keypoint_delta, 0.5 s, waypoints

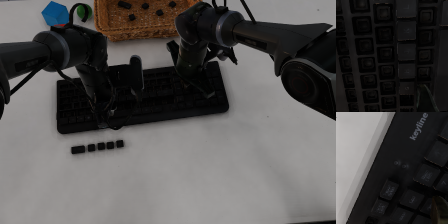R 51 650 395, -1 100 1, 54 1 -84, 3. L -140 628 324, -1 100 0, 15 0 -99, 30. Camera 684, 0 90 44, 100 0 0

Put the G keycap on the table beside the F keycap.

R502529500496500504501500497 L487519532499498490499500499
